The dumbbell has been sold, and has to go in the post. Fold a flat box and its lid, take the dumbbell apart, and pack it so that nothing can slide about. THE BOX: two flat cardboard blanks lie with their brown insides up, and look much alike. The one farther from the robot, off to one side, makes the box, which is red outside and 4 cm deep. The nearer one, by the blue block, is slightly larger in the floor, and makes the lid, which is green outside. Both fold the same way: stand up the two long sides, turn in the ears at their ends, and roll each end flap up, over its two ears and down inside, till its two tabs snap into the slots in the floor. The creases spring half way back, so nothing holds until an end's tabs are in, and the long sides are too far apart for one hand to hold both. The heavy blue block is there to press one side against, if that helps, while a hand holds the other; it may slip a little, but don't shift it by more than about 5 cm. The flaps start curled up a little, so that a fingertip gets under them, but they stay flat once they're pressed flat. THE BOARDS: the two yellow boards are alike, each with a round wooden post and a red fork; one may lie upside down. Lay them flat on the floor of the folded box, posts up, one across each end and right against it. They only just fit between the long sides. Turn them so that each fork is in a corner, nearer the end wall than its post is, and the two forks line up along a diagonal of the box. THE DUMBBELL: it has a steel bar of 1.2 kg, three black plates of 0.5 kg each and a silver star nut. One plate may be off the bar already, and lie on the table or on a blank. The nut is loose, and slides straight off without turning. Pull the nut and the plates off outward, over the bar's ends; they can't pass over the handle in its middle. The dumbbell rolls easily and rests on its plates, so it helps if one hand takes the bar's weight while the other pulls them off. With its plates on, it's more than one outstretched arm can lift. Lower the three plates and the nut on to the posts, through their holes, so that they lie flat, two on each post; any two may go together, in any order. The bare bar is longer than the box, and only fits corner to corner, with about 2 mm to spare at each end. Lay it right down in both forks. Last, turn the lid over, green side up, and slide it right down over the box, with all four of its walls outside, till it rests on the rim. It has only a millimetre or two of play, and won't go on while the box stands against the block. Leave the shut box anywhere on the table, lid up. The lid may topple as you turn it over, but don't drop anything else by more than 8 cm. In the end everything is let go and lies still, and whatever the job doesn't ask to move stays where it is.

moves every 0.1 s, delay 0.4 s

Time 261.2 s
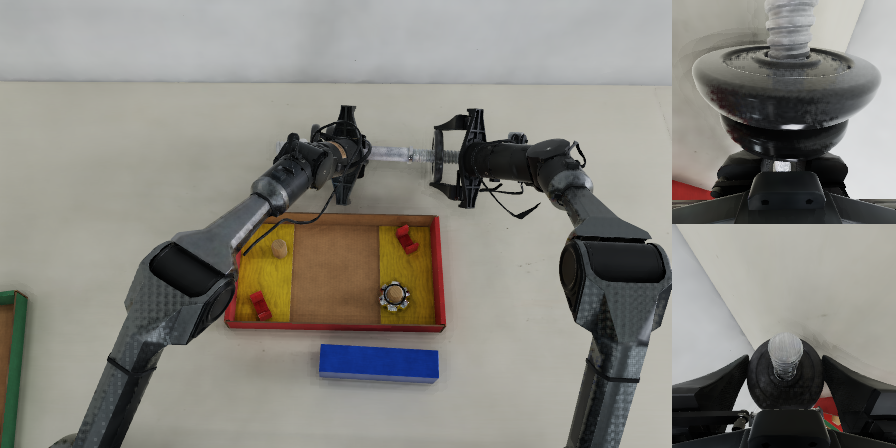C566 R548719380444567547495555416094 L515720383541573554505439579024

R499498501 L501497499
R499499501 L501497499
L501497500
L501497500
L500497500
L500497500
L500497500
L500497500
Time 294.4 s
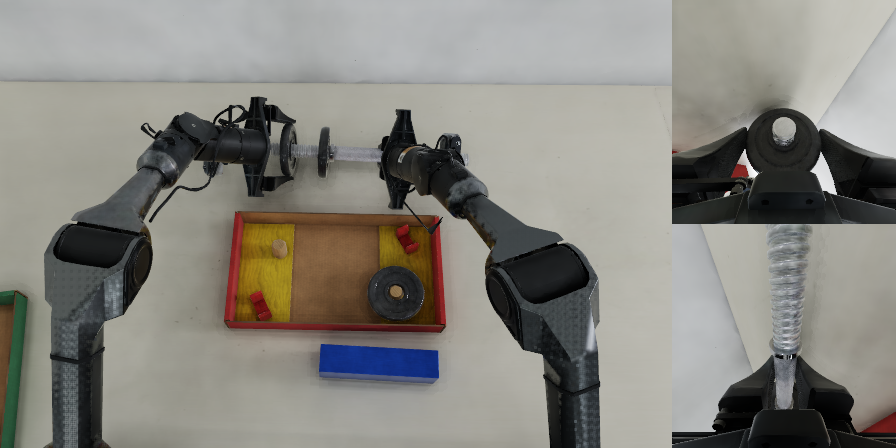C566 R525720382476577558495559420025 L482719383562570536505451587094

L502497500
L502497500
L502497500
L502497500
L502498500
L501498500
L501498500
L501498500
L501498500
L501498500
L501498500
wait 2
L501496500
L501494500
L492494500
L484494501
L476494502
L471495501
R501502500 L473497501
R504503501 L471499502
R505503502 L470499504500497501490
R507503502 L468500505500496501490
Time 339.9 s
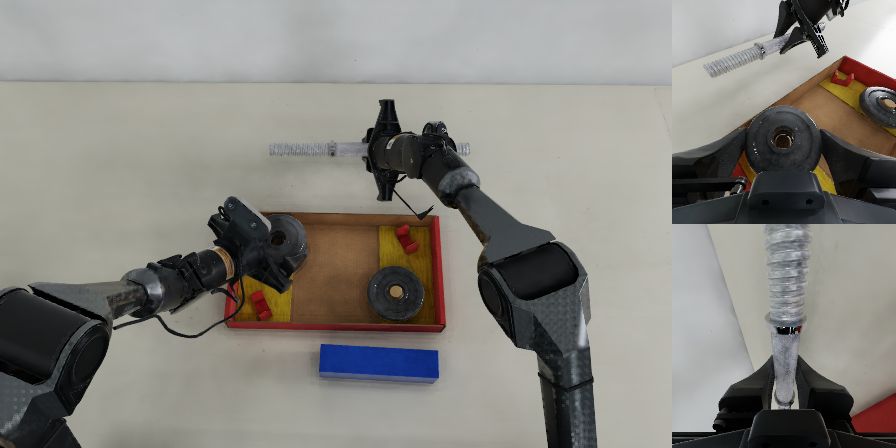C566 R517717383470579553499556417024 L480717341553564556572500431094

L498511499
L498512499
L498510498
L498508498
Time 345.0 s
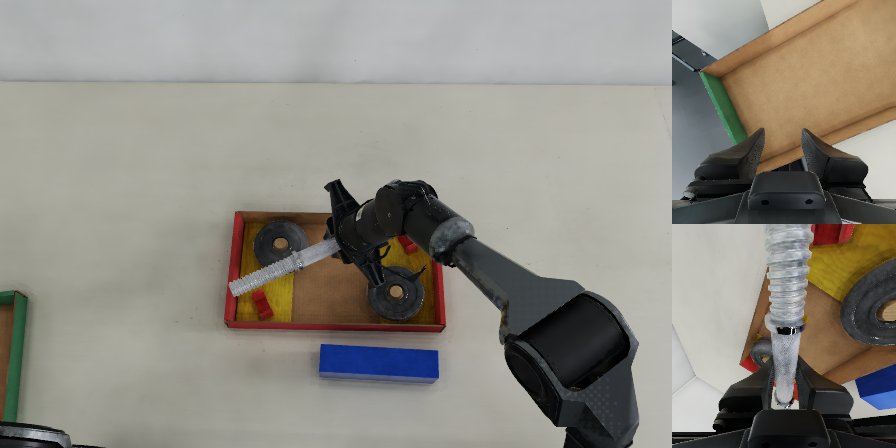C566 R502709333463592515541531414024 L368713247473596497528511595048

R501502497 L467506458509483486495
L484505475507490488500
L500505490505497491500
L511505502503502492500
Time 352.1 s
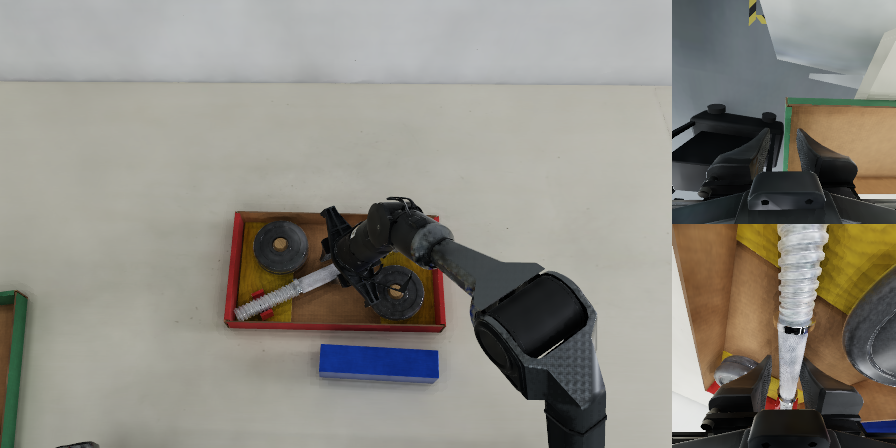C566 R501726329463593506543522413035 L346716221506600501487500599036

R504473496
R505460495
R504450495
R513449495503496498500
R525453491504491496500
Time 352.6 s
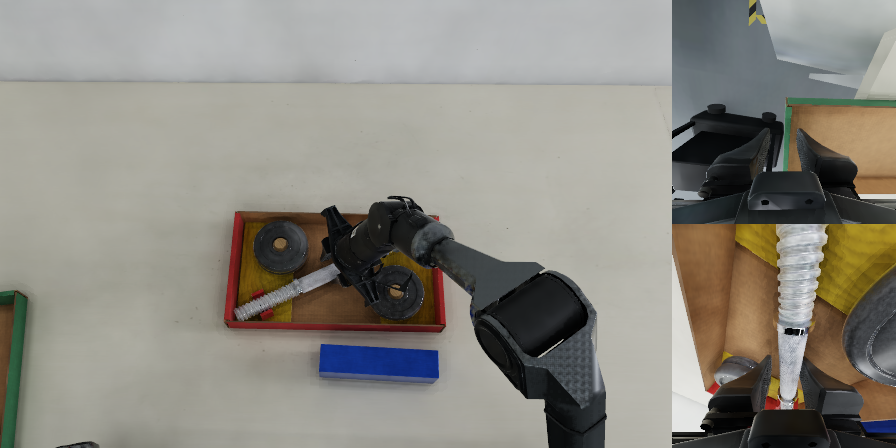C566 R501726329463593505542521412036 L346716221506600501487500599036

R545471485506483491500
R559485483509477488500
R568495481511473486500
R570499480511472485500
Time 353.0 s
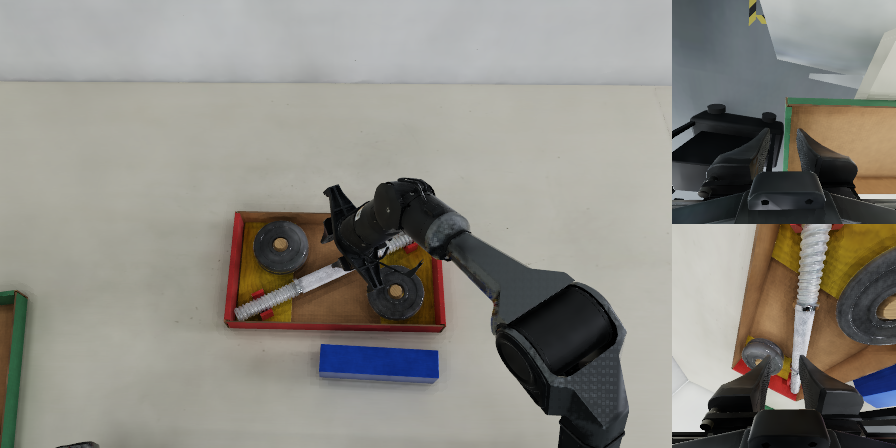C566 R502711332462592509541526413036 L346716221506600501487500599036

R569497482512472485500 L503508504501500494500
R567496484513473485500 L505515507501500489500
R567495485513474485500 L507520508502500488500
R567495486512475484500 L507521508501500489500
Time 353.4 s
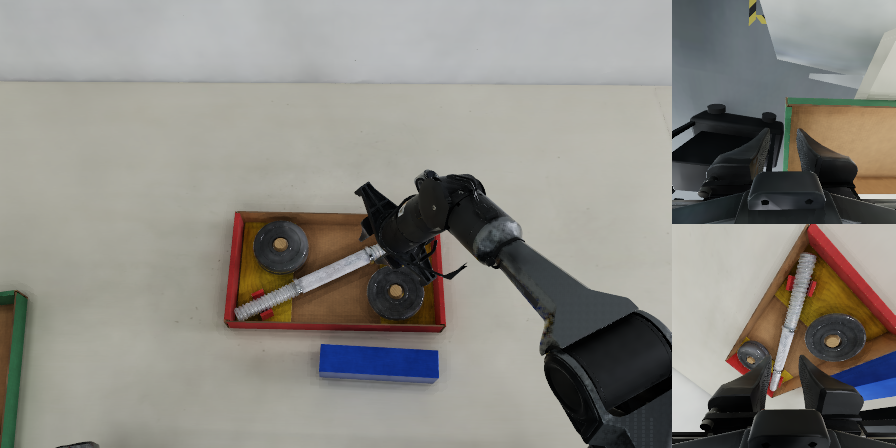C566 R517704330467594512558530424036 L346716221506600501487500599036

R567496486511475483500 L505519505500500493500
R566496485510476482500 L502518503500500496500
R565496485509476481500 L501511502
R565496485508477481500 L499506501
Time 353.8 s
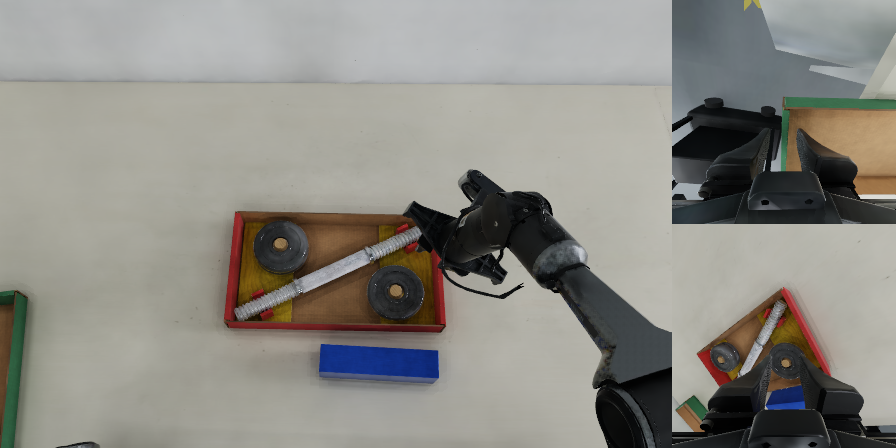C566 R542701326477595520582529451036 L347721223515599502487500599036

R566495485507478480500 L500502501499500501465
R565496485506479479500 L500501501499500500465
R543498487503485485500 L500501501500500500480
R520501489500490491500 L502501502500500500493
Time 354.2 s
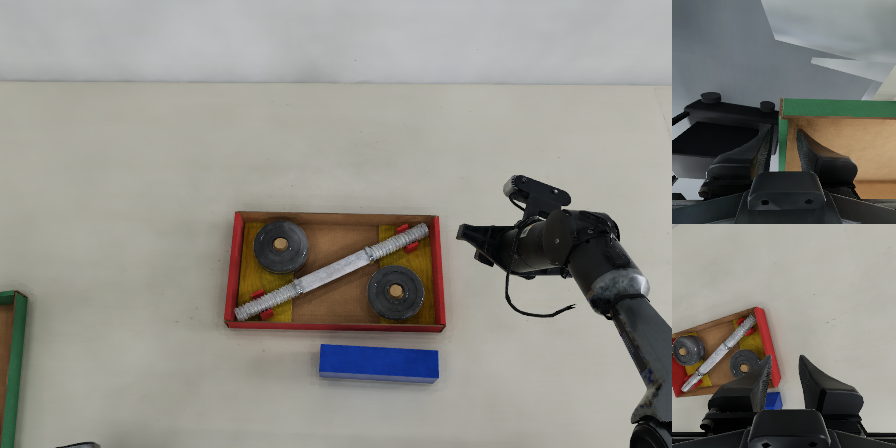C566 R563698324488595528595519476036 L348726223520598503487500599036

R504503491498495496500 L502501502500500500493
R500503491498497498500 L501501502500500500493
R499504491498498499500 L501500501
R499504491498498499500
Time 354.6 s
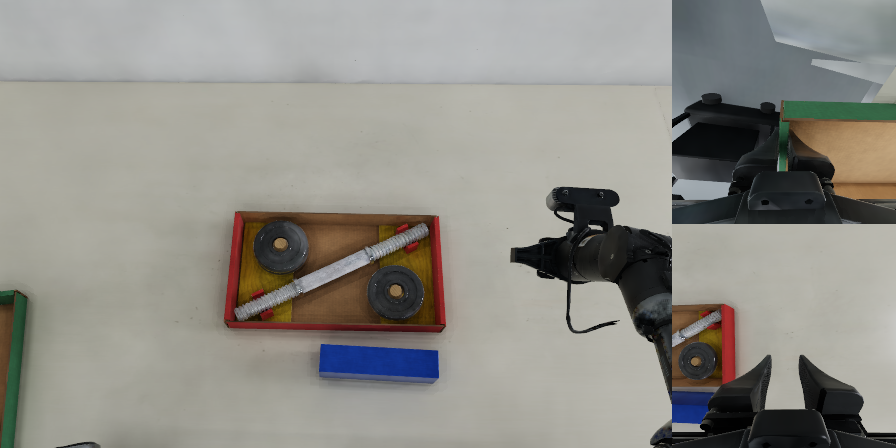C566 R582696322499594535600503495036 L347726223519598502487500599008

R499503493
R500502496
R499501498
R499500498
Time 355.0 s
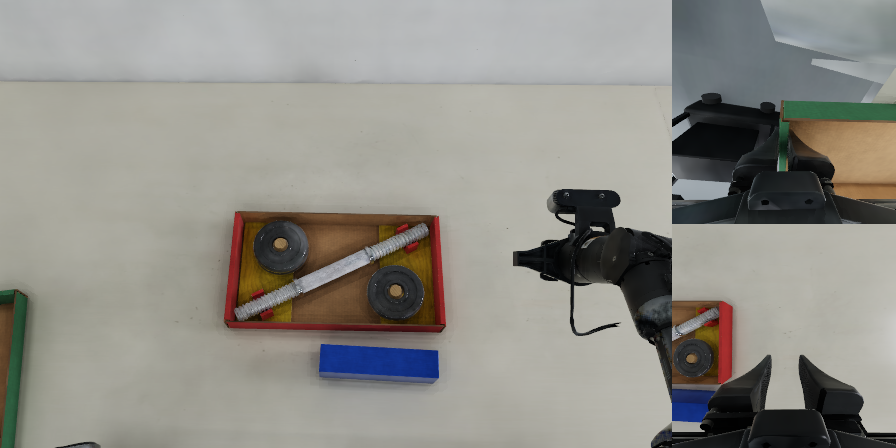C566 R582696321500594534600501497036 L347727223519598502487500599008

hold
hold
hold
hold
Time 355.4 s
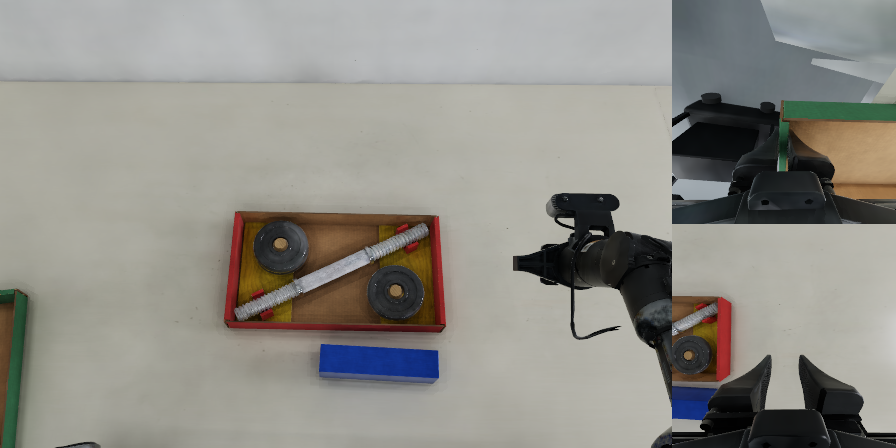C566 R583697320500594534600500498036 L348727224519598503487500599008

hold
L499478506498501510493
L498456511496502519493
L497441517495504528493
L496437519495505531493
L497441529497508532493
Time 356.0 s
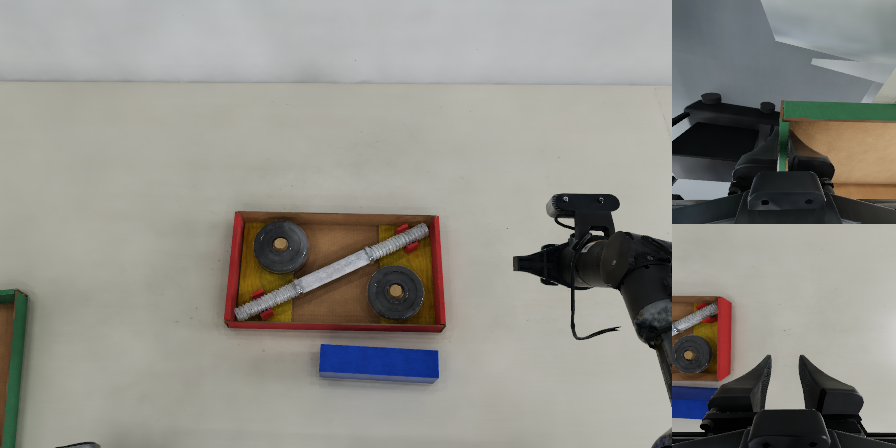C566 R583696320500594534600500498036 L348726224518598502487500599008

L496446538498511532493
L498456549500516528493
L499464557500519526493
L500472562502521522493
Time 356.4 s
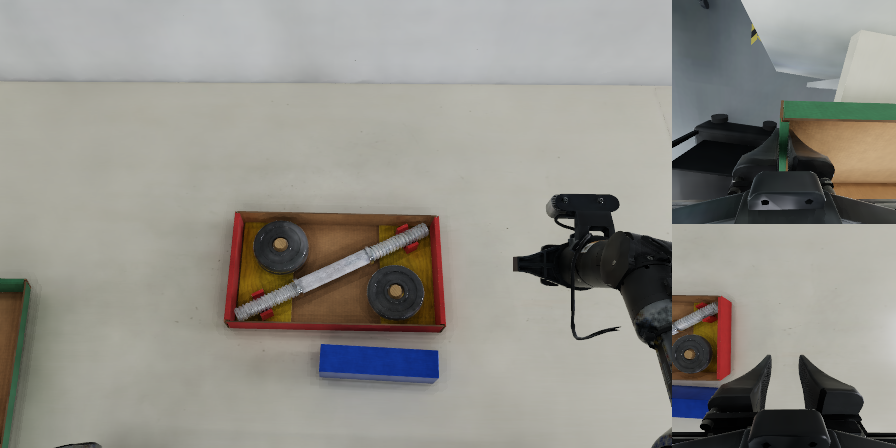C566 R582696320500594533600500498036 L348707229489599496492503600008

L501476565503522520493
L501477566505522519493
L501477567506522518493
L501477567507522516493
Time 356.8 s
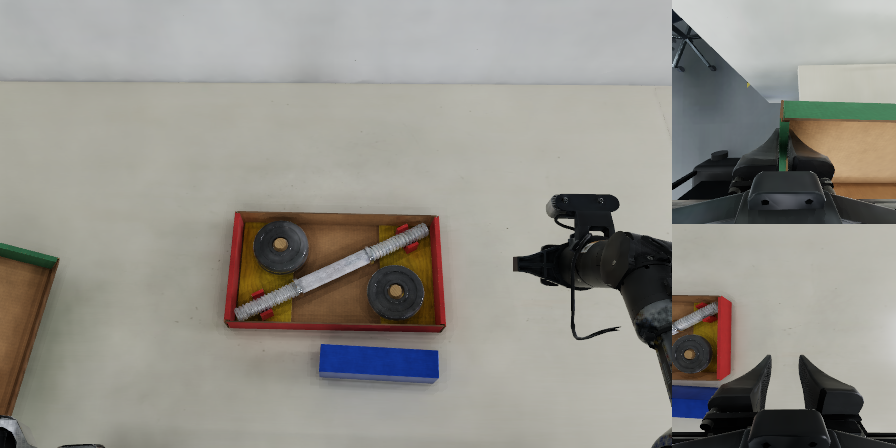C566 R582696320500594533600500498036 L349693245459591501510504599008

L501476567508522515493
L502476567508520514493
L503475567509519513493
L506476567510518512493
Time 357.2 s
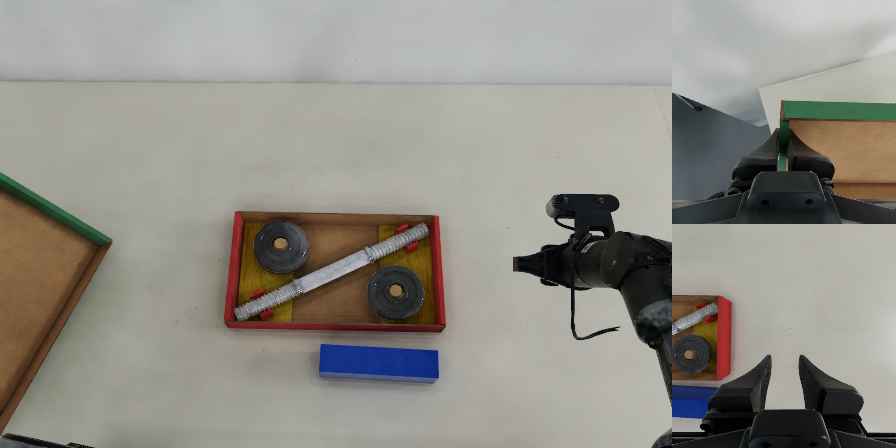C566 R582696320500594533600500498036 L351687267444581517536505593008

L507476567511517511493
L512477567511518510493
L516478566511518509493
L523480564511518508493
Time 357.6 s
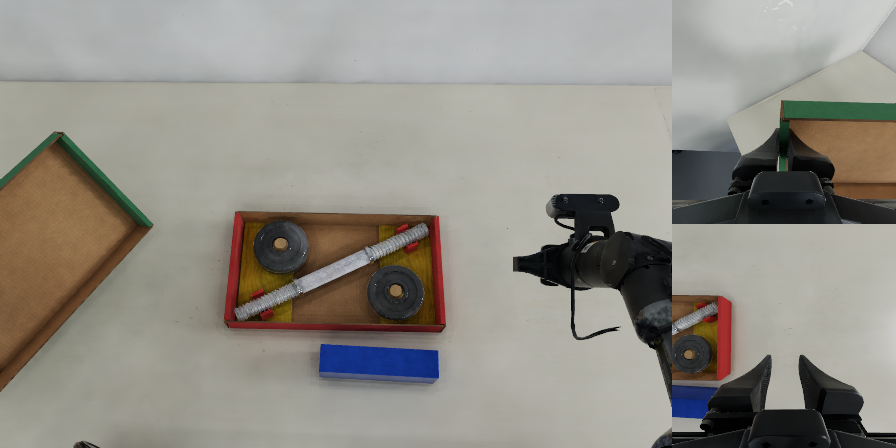C566 R582696320500594533600500498036 L354682289441571538558505581008

L528482562511518507493
L532484560510516506493
L534485559510515506493
L535485558511515505493
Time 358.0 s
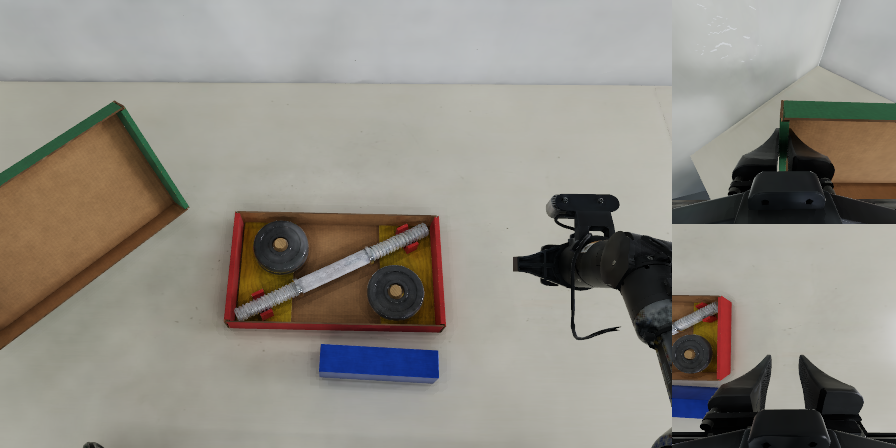C566 R582696320500594533600500498036 L361677310446562557575504567008

L536484558511514504493
L536483558512514503493
L536483558512514502493
L537483558513513502493
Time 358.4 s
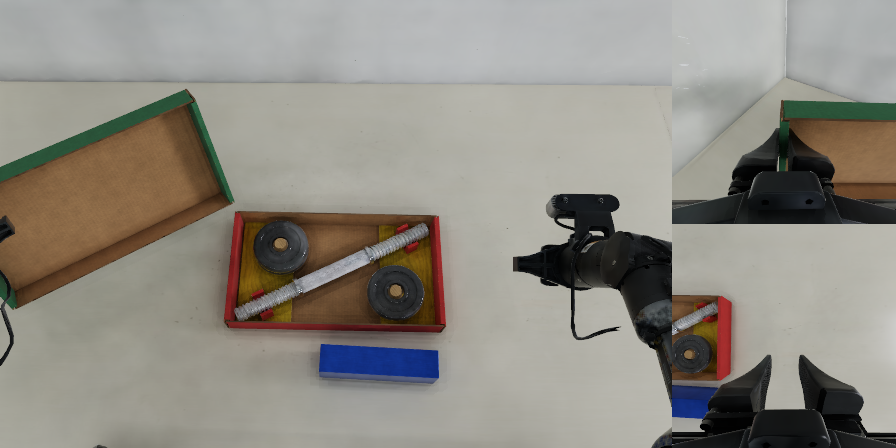C566 R582696320500594533600500498036 L374675329457553573587504549008

L538483559513512502493
L538483559513511502493
L538483558514510501493
L538485557514508500493
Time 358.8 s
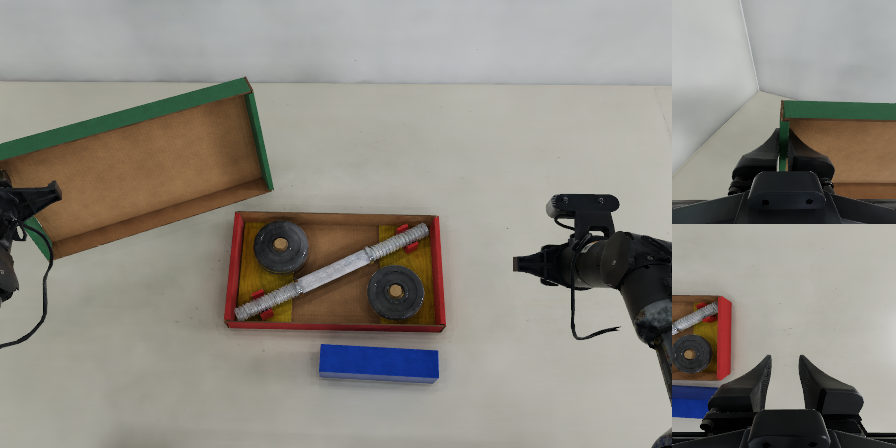C566 R582696320500594533600500498036 L388672346469545584594503533008

L539487557514507500493
L540492556513507500493
L541496554513506500493
L541502552512506500493
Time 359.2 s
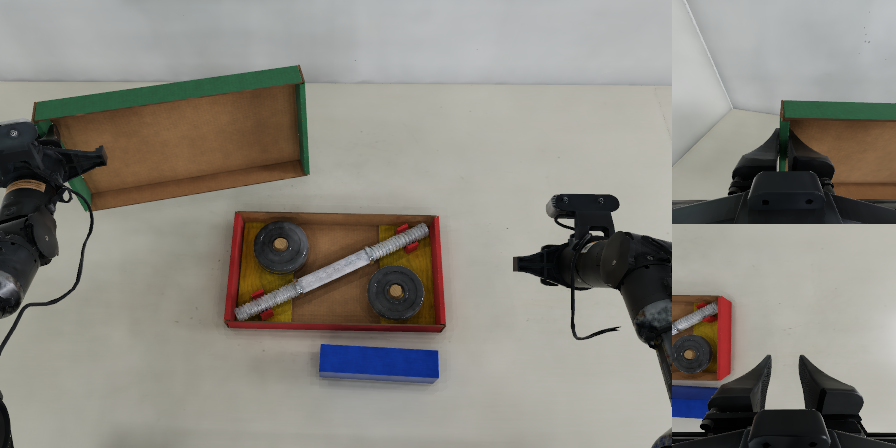C566 R582696320500594533600500498036 L402671364481536592598503519008

L542506550511506500493
L542508548511505499493
L542509547512504499493
L542510547514503499493
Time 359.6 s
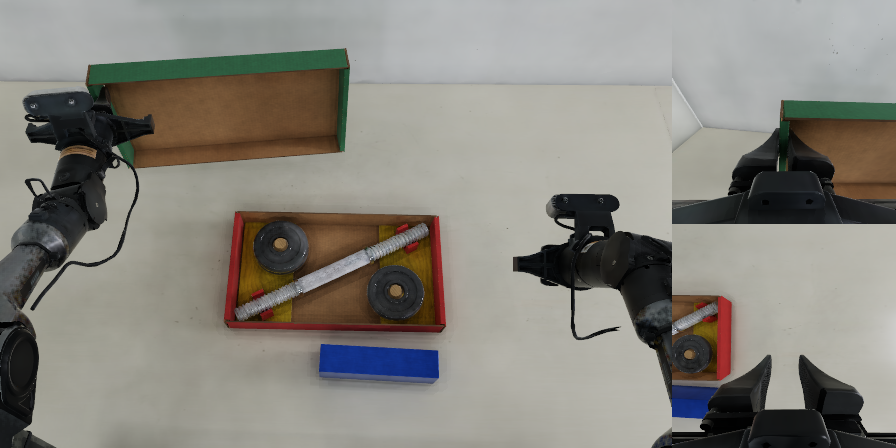C566 R582696320500594533600500498036 L417672381490526596600502509008

L542509547516503498493
L532511530519502498493
L522513513522501498493
L510511496522500498493
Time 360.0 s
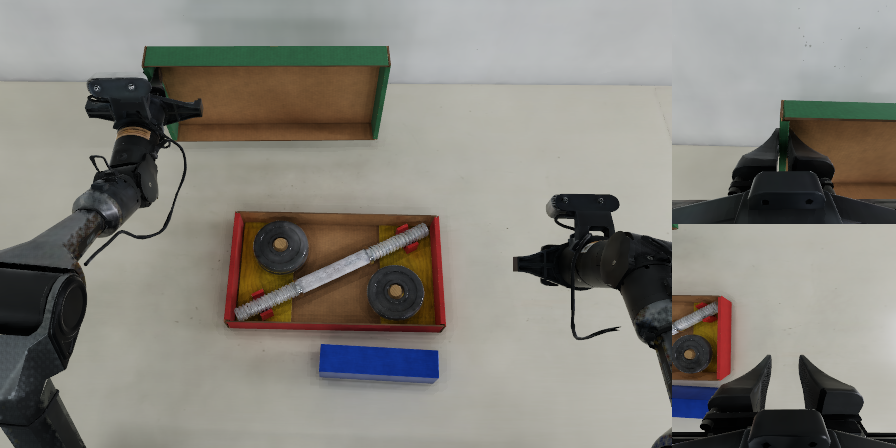C566 R582696320500594533600500498036 L433679396498518598600502502008

L503508488521499497493
L500507489516500498493
L499509492511500499493
L500506497506500500493
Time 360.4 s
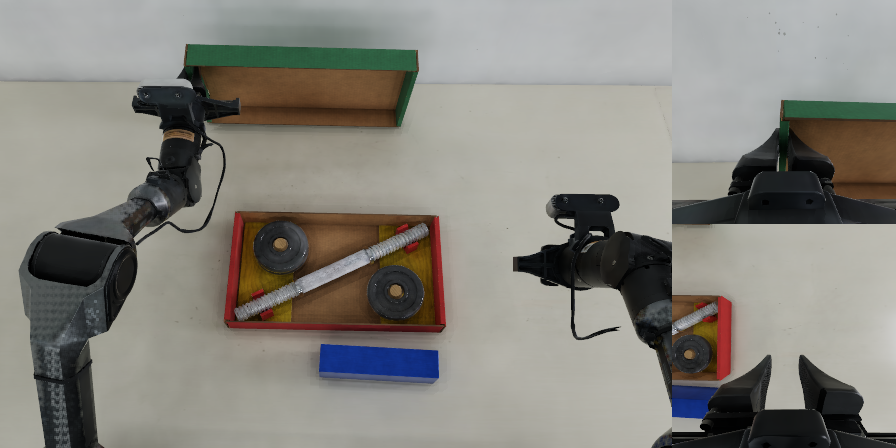C566 R582696320500594533600500498036 L444687404501501600600502499008

L500504499
L500503500
L500504500
L499504500
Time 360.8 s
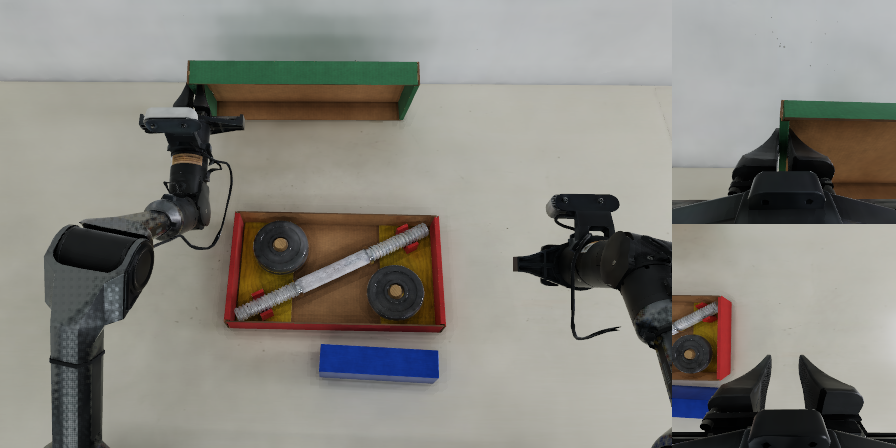C566 R582696320500594533600500498036 L444690401500485599600500500008

L499503501
L500503501
L500503501
L500503501
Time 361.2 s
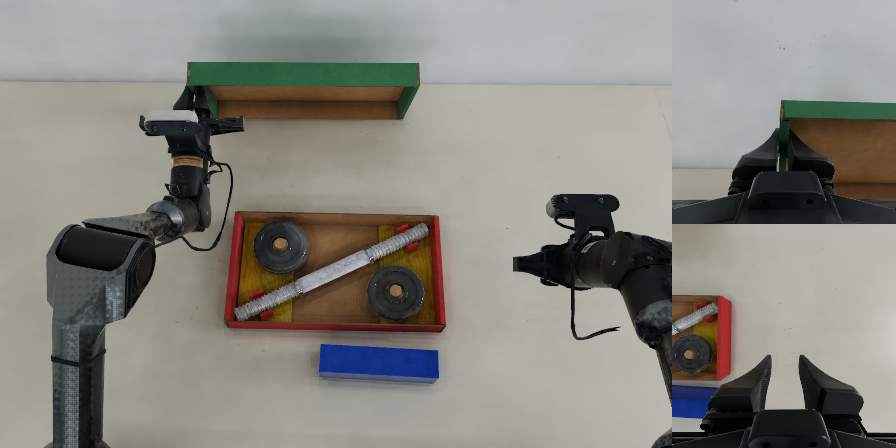C566 R582696320500594533600500498036 L444690401500484599600500500008

L500503501
L500503501
L500502501
L500502500
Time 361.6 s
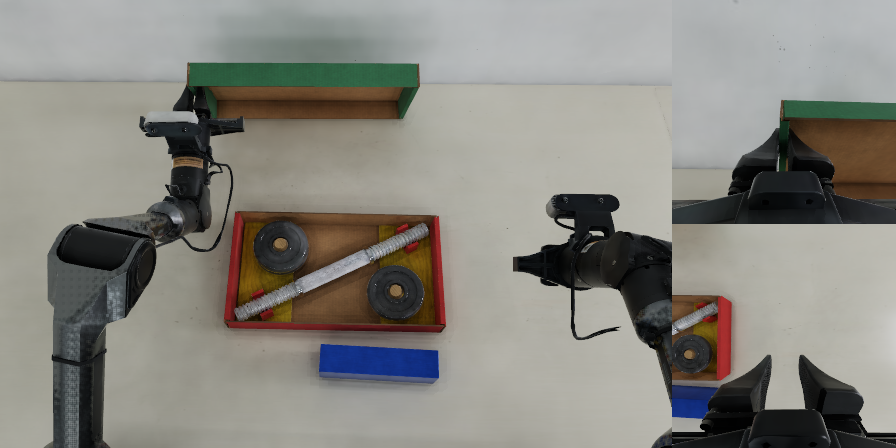C566 R582696320500594533600500498036 L444690401500483599600500500008

L500502500
L500502500
L500502500
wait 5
L500502500499500500519
L500502500499500500519
L500501500500500500514
L499493499
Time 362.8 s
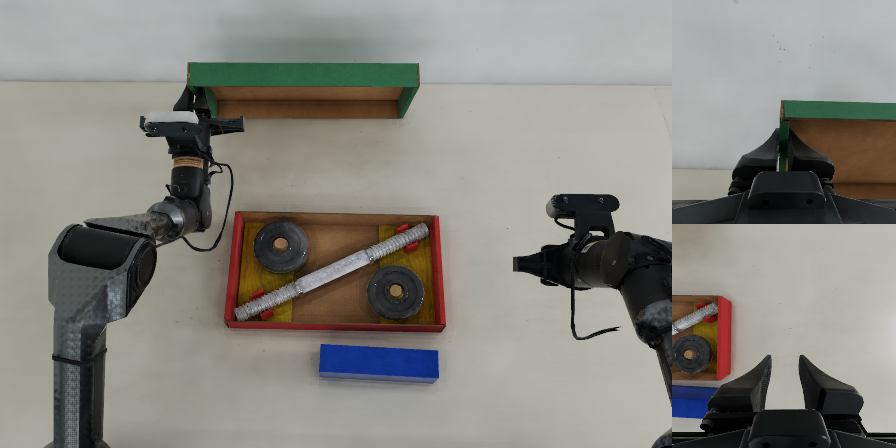C566 R582696320500594533600500498036 L444690401500483598600500500008

L499490499503500499500
L499490499503500499500
L499490499503500500500
L499494489497500500500
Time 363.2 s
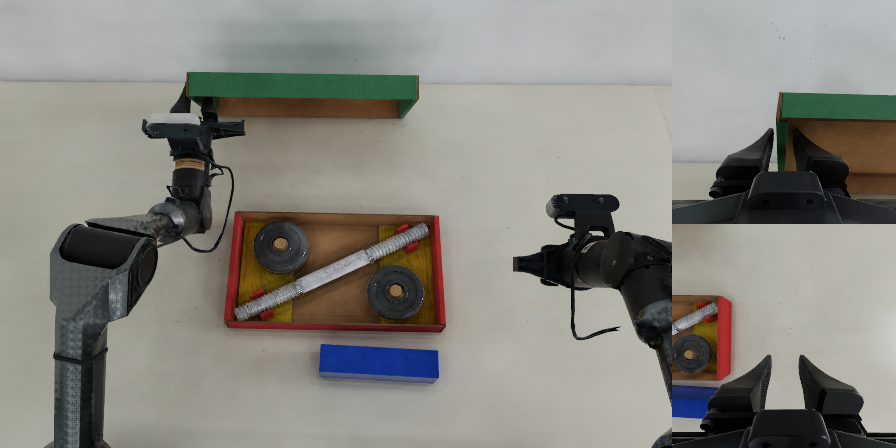C566 R582696320500594533600500498036 L444694401500487599600501500026

L500498478491500500500
L500504469485500500500
L502509466482500499500
L502511461479500499500
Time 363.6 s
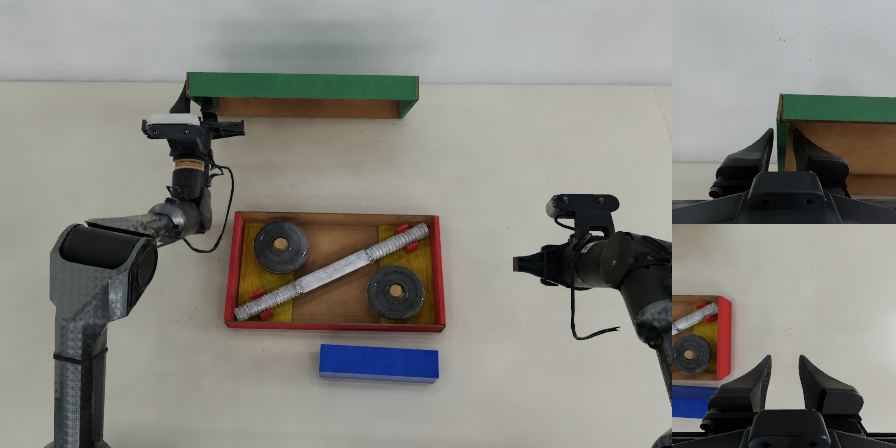C566 R582696320500594533600500498036 L444693400500486599600500500026

L501511458477499500500
L501509453475499500500
L501508450473500500500
L498507452471501499500
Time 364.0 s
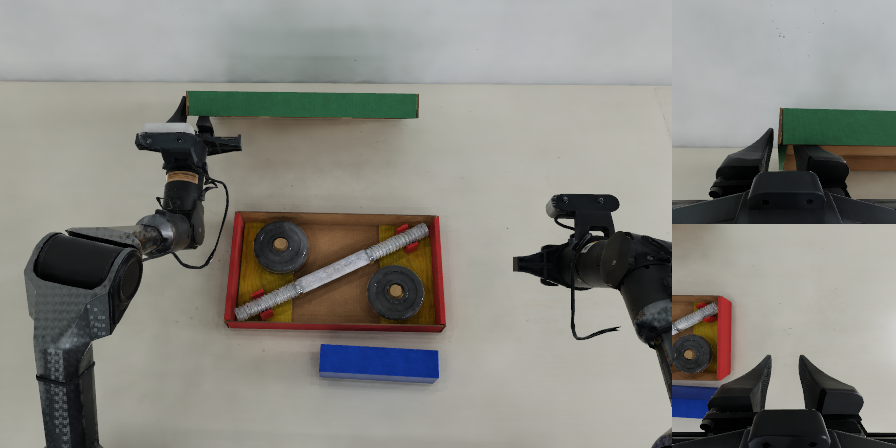C566 R582696320500594533600500498036 L444693390501501600600500499026

L495508454470502498500
L488508467470504495509
L481509479471505492509
L478508490474504494509
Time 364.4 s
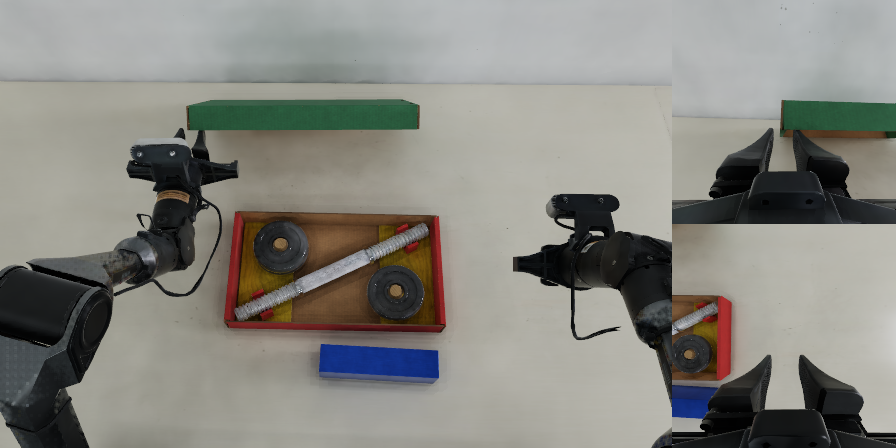C566 R582696320500594533600500498036 L444694375501527596600499500026

L481504497479502498505
L479501501479500505509
L477501501478499509507
L481503500483498508500
